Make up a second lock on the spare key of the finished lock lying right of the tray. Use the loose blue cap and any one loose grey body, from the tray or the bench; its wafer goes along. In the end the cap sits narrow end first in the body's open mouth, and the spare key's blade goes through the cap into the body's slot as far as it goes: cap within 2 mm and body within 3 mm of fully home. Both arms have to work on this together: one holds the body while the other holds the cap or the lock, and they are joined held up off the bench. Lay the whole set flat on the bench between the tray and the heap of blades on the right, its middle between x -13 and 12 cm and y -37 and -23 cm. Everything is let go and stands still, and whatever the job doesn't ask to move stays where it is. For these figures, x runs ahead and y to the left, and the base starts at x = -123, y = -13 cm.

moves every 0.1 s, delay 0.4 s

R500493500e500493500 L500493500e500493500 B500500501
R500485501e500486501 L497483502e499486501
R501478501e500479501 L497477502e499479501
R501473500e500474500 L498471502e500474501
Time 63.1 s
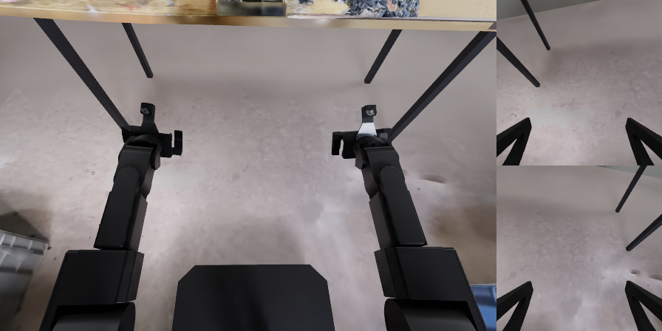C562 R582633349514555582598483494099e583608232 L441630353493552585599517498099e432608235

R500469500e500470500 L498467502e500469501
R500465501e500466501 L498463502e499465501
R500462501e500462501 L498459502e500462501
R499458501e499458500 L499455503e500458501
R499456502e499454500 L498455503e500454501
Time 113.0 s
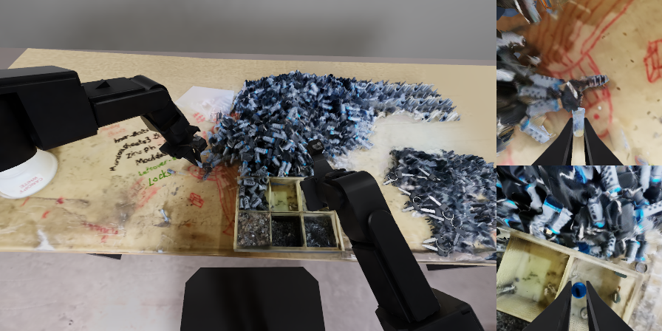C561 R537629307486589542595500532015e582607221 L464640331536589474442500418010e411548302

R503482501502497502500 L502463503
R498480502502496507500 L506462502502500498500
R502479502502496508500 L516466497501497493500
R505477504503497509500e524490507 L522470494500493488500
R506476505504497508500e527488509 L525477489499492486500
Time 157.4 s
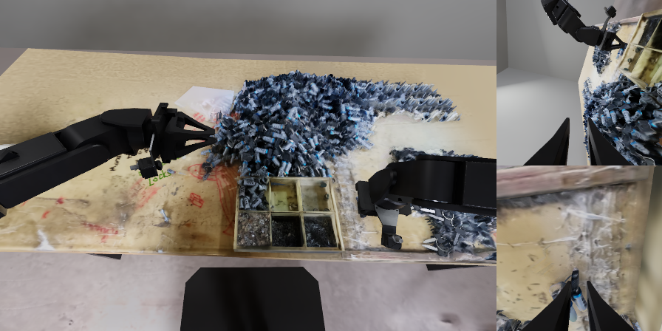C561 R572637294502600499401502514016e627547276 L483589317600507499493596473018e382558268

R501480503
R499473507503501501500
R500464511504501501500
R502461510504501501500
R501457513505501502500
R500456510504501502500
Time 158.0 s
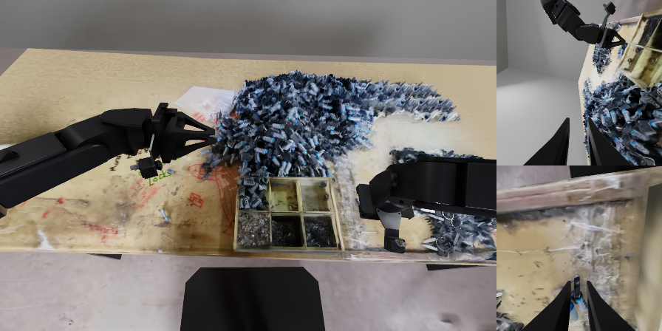C561 R572635291503600495401504514016e627546276 L483589317600507499493596473018e382558268

R500469511504501501500
R499483511504500502500
R501491508503501501500
R502491509504501500500
R502491508503501501500
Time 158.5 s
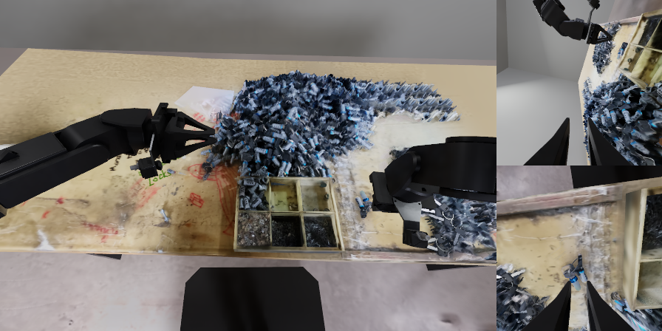C561 R572620292503600495401504514016e629539276 L483589317600507499493596473018e382558268

R501491508503501501500
R503492507503501500500
R500495504
R500497502
R501498501
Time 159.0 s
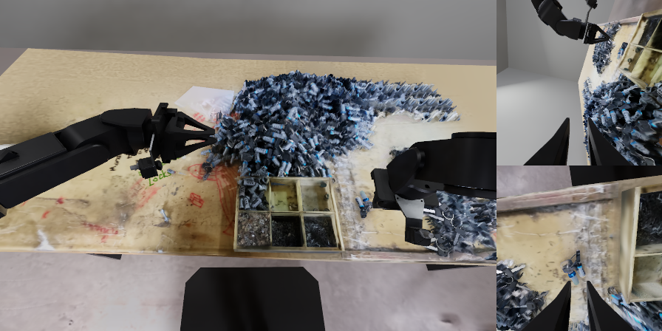C561 R572619292502600497401503514016e630538276 L483589317600507499493596473018e382558268

R501499501
hold
hold
hold
hold
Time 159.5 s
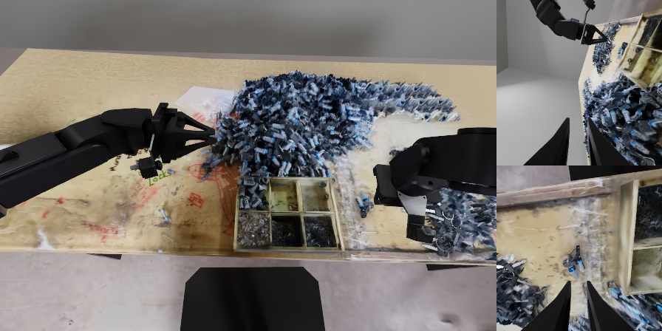C561 R572617294502600498401502514016e630537275 L483589317600507499493596473018e382558268

hold
hold
hold
hold
hold
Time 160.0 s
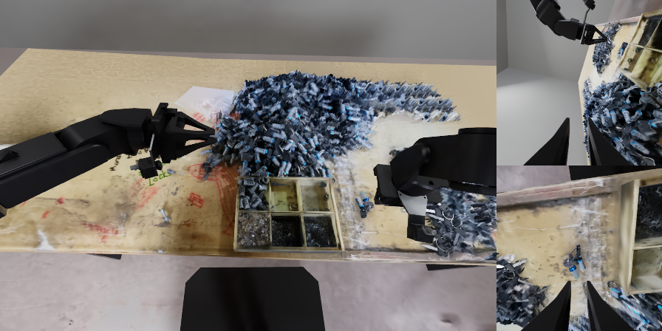C561 R572617294502600498401502515016e630537275 L483589317600507499493596473018e382558268

hold
hold
hold
hold
hold
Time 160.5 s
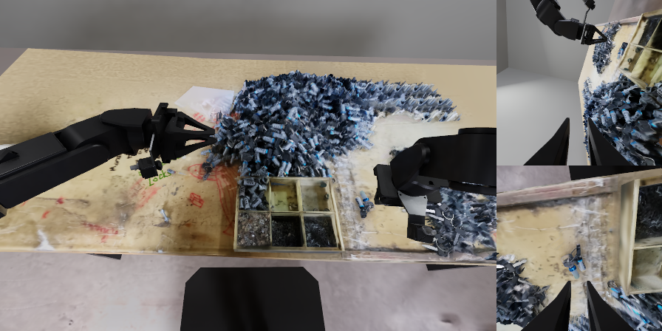C561 R572617294502600498401502515016e630537275 L483589317600507499493596473018e382558268

done
